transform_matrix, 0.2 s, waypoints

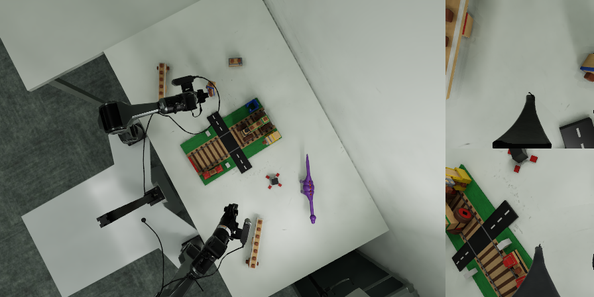R 241 -208 195, 46 18 -87, -53 -73 -43, 47. L 311 295 120, 11 25 -96, 96 -27 4, 58. Camera 294 -5 1331, 2 4 -100, 88 -47 0
right matrix: 0.708 -0.532 0.465 0.241 -0.663 -0.727 0.178 -0.208 0.243 -0.434 -0.867 0.195; gripper: 0.047
left matrix: 0.249 0.962 0.109 0.311 0.929 -0.269 0.253 0.295 0.273 0.038 -0.961 0.120; gripper: 0.058

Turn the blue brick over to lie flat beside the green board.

right matrix: 0.708 -0.531 0.465 0.241 -0.662 -0.728 0.177 -0.208 0.244 -0.433 -0.867 0.195; gripper: 0.048
left matrix: 0.330 0.917 0.223 0.325 0.839 -0.393 0.376 0.292 0.433 0.063 -0.899 0.137; gripper: 0.059
